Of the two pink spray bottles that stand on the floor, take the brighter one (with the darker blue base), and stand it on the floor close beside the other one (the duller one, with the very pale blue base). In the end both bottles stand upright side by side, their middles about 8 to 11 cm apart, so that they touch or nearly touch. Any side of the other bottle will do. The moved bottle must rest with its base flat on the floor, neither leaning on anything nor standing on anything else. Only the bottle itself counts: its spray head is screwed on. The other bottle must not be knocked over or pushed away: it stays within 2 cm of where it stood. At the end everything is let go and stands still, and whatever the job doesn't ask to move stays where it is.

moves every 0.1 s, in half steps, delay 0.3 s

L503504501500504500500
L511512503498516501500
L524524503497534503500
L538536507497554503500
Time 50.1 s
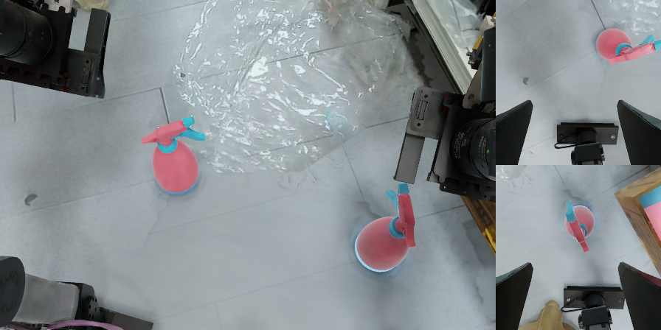C567 R558636306509587547597502478087 L441636338513588545597498476087

L554548511497574503500
L564554510498588501500
L571558507501596497500
L575558504505600494500
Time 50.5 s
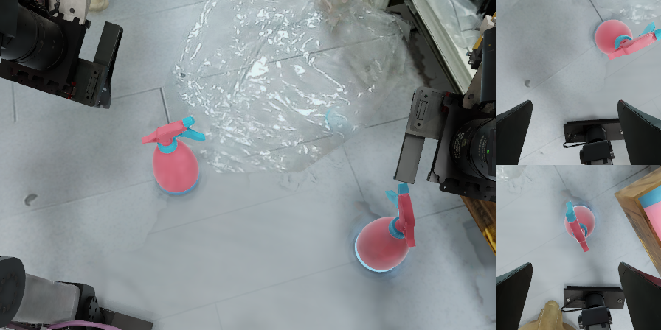C567 R558636306509587547597502478087 L444641338517590539592499462087

L575556500507598489500
L573550498509594487500
L566542498510584486500
L558530499512568484500
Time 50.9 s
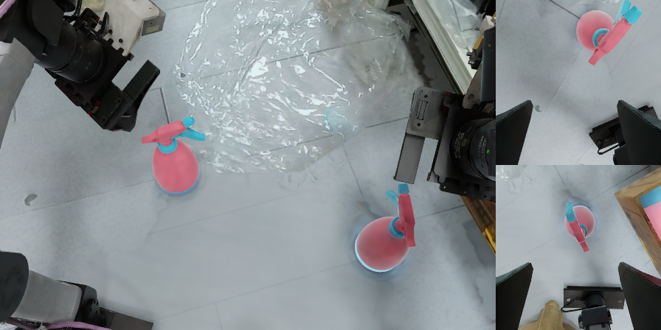C567 R558636306509587547597502478087 L453652338531592525567498425087

L544518499510550486500
L530506501507530487500
L522500504505518490500
L518498505503510491500
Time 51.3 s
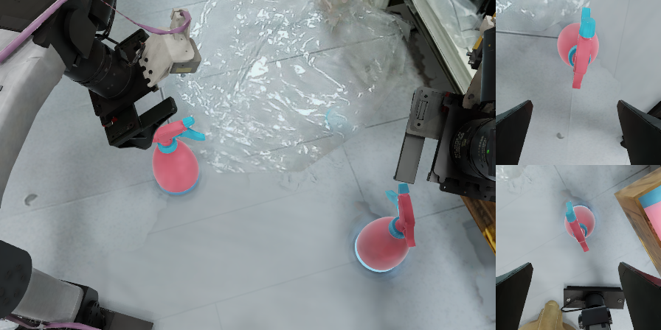C567 R558636306509587547597502478087 L461659337542590512534497406087

L516498503502508493500
L516498503502506493500
L514498504502506493500
L511498503502504493500
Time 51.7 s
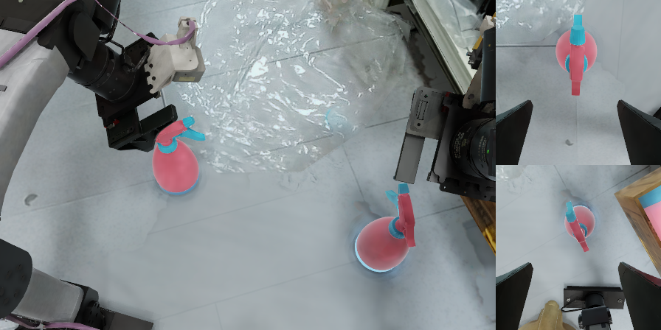C567 R558636306509587547597502478087 L463660337544589510526498403087

L506498500
hold
hold
hold
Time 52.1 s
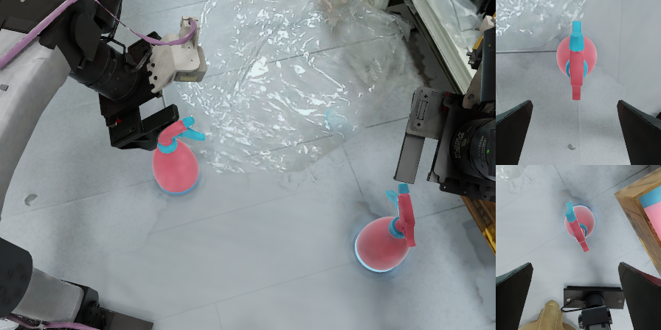C567 R558636306509587547597502478087 L465660337547588510523498403087

hold
hold
L503514503501500502465
L508530504500500500465
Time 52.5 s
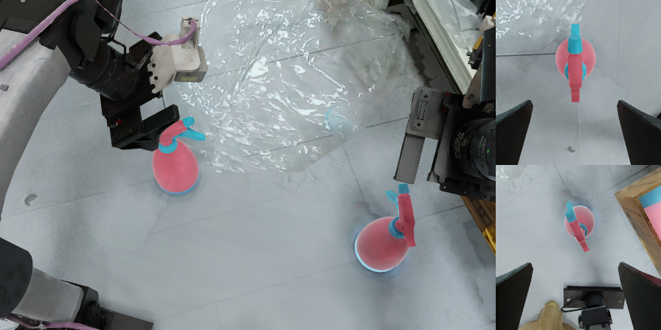C567 R558636306509587547597502478087 L465660337548587509523498403087

L511546501498500501480
L511552496
L511548495
L509542495
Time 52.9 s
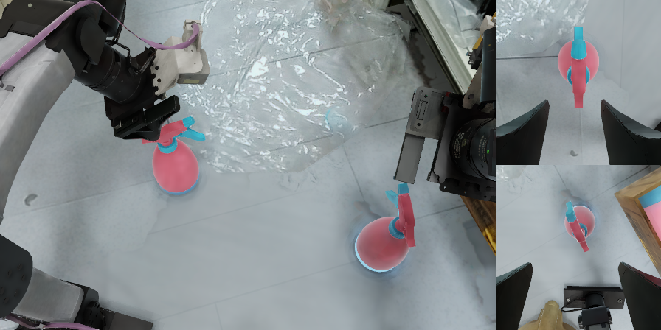C567 R558636306509587547597502478087 L466663338548587510522499402053

L505524496
L501512496
L499506498
L499504498501496502460
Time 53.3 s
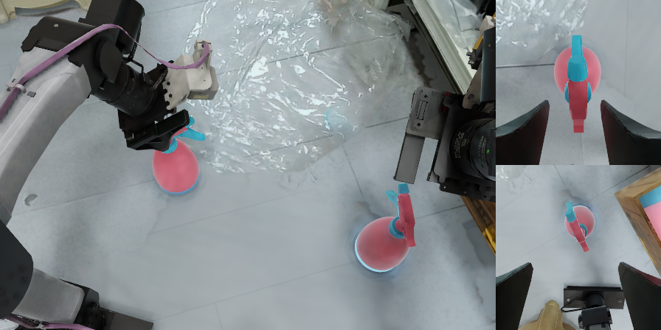C567 R558636306509588547597502478087 L468672338548587508521498402053

L499498498501496502460
L497496499501496502465
L497494499501496502481
L496494499503496501481
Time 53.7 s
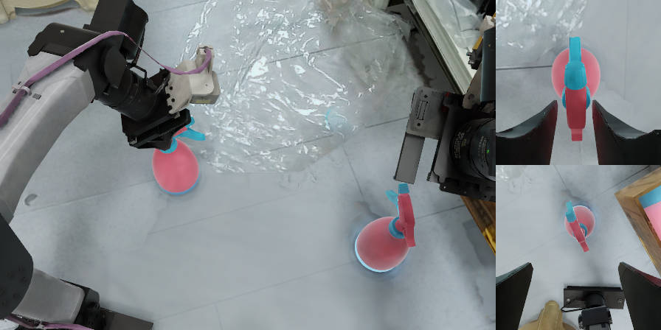C567 R558636306509588547597502478087 L468674338548587508521497402028

L496494499503498501481
L497484499
L497472499
L498458501
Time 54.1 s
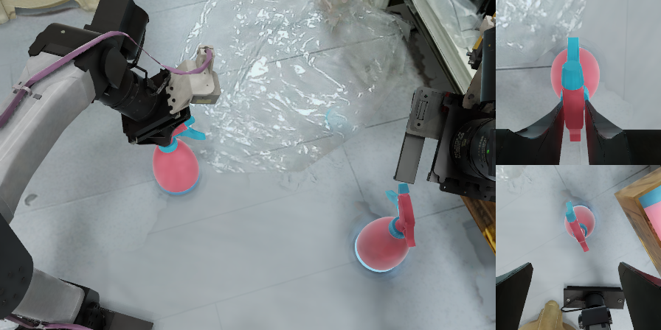C567 R558636306509588547597502478087 L469674338548587508521497402020

L497444505
L502448514508498500490
L503462516508498500490
L501474510506500500490
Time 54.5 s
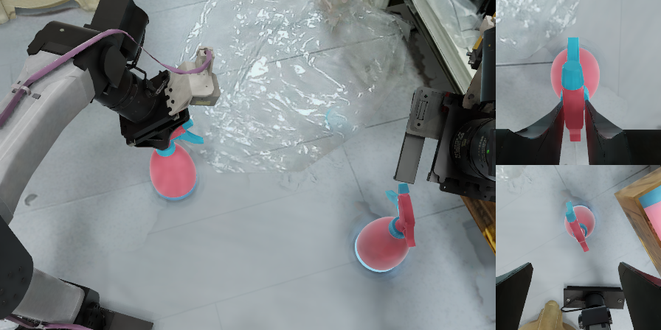C567 R558636306509588547597502478087 L468673336547588506522495403020

L501478510
L501478510506500498490
L502478512506500498490
L503484510
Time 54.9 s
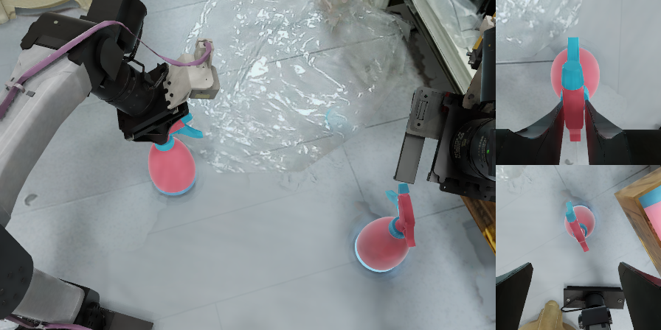C567 R558636306509588547597502478087 L468670337547588507522496403020

L501492504
hold
hold
hold
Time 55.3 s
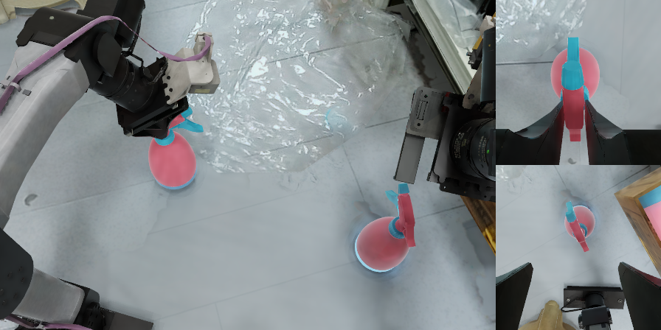C567 R558636306509588547597502478087 L468668338547588509522498403020

hold
R499496490 L511498496500496500490
R499490477504500501500 L525496492500490500490
R499482456508500500500 L549494483500482500490
R497470436515500500500 L566492477502476499490
R498466440517500501500 L558494472500476500490
R497466436519500500500 L554500464496472501490
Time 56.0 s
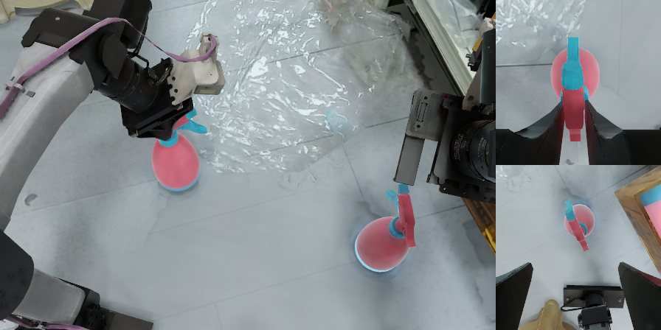C567 R558636305509588547597501478087 L471667337547588509523498403020

R497472436517500501500 L556510464493470504490
R495478445515500500500 L545514469493470504490
R495476445519500500500 L549514468495470504490
R495476443521500502500 L556514470495468504490
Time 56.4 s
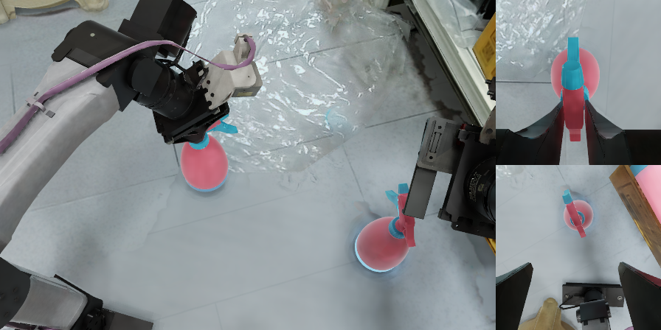C567 R558631295509583555597503478087 L484664334547587515530501404020

R497478449519502500500 L547514475495470504490
R496480461515502502500 L551514476495468504490
R497488476509502501500 L561514481497468505490
R499494484 L556512491499470504490
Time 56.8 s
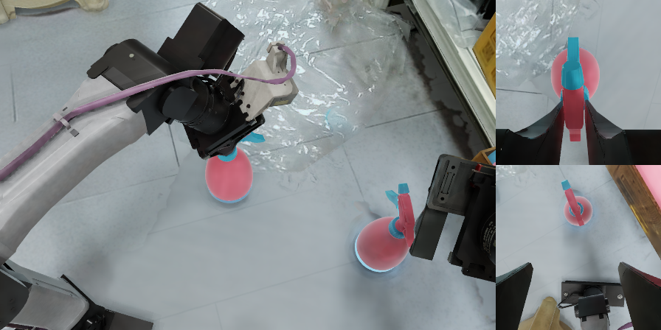C567 R558628286509577563598506479087 L495664329546587519538500408020

R499498490 L562506491501470502490
R500498492 L567504492503468501490
R500498494 L560504496504468501490
R501498496 L565506493503470501490
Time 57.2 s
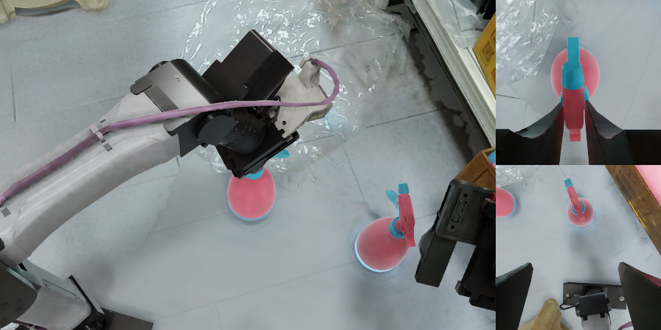C567 R557625281508573568598508480087 L505665323542588520547498412020

R501496496 L569506491503468501490
R501498496 L561506494504470501490
R501498496 L559512488503470501490
L563512489503468503490
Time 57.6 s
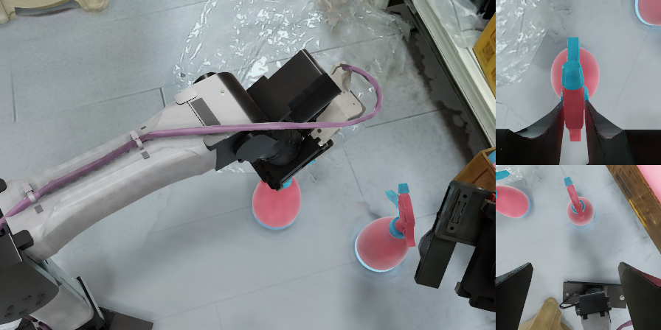C567 R557625281508573567598508479087 L517665320540588525556498417020

L558512492503470503490
L553520494503472503490
L543522497505472503490
L540520500504474501490
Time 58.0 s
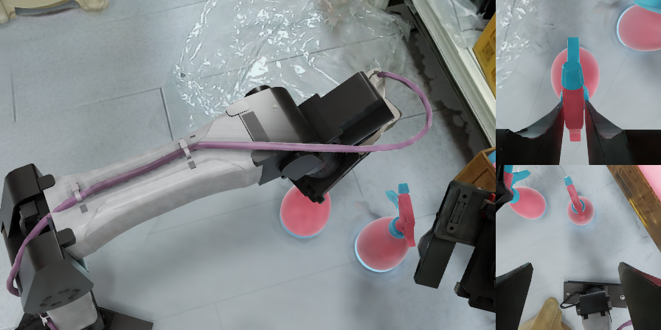C567 R557625281509574567597508479087 L528665315537588529564498423020

L530520501505478503490
L518524505505478503490
L509526508505480503490
L505528511505480503490
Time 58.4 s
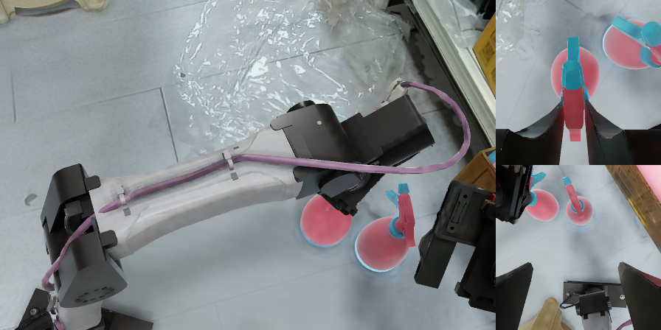C567 R557625281509574567597508479087 L536668313534588532571498429020

L505530511505482503490
L507534508505484503490
L502532508504488505490
L499536509504486507490
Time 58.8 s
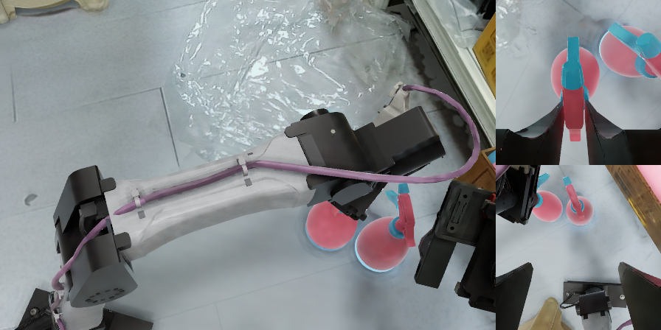C567 R557625281509574567597508479087 L538669312532588535576498435020

L495540510502484508490
L495538510504486507490
L494532508504490507490
L492530507504492507490
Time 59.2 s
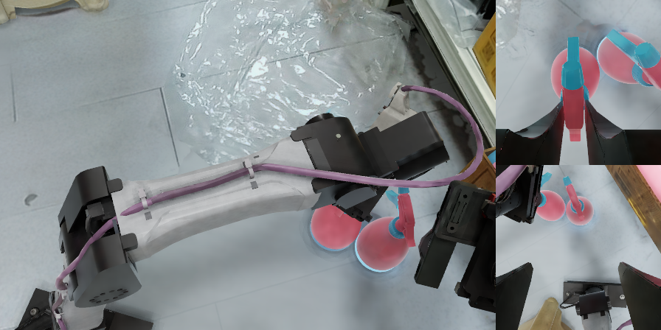C567 R557625281509574567597508479087 L540671312531588537579498438020

L492530507502494508490
L492530507502496508490
L490530507502496508490
L491528505502496508490
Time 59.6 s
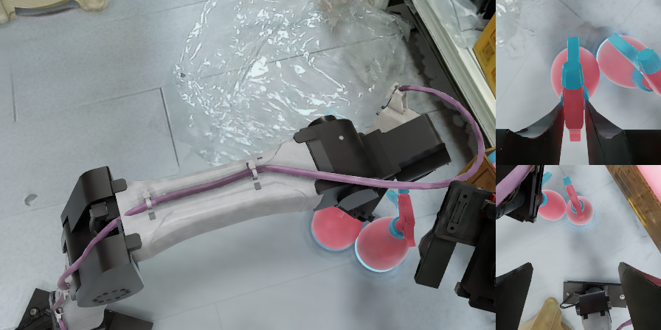C567 R557625281509574567597508479087 L540671312531587538581497441020

L493518504502498506490
L499508503
L499506503
L499506503
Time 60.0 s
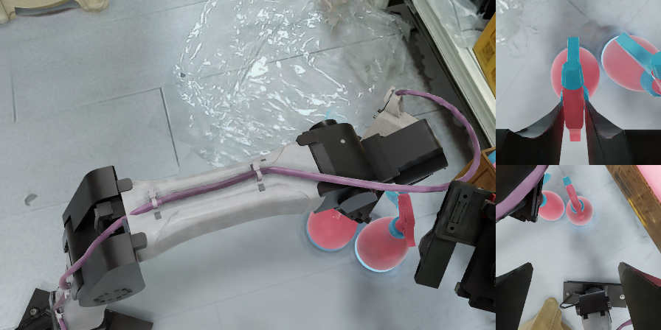C567 R557625281509574567597508479087 L539674313528588539581500442020

L498506501
L498506501
L498506501
L498504501
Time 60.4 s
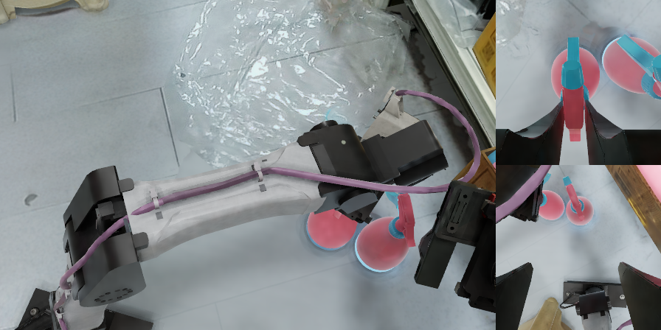C567 R557625281509574567597508479087 L539674313528588540582500442020

L497504499
L497504499
L497504499
L497504499
L497504499
L497504499501500502529
L497504499501500502529
L499502498498500501524
L500504494
L502504493
L502504493
L502504493
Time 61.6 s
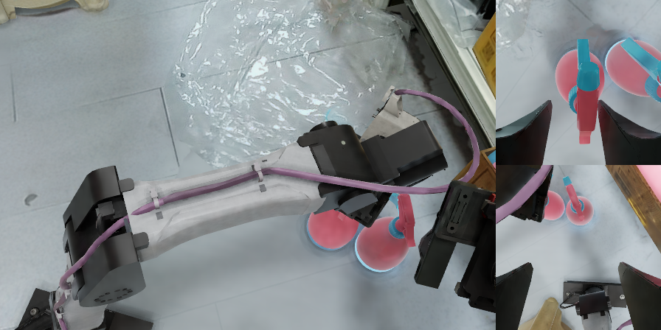C567 R557625281509574567597508479087 L539674314527587541582502443047

L502476493
L503446495
L510402497
L521360506505500488500
L526374509509500481500
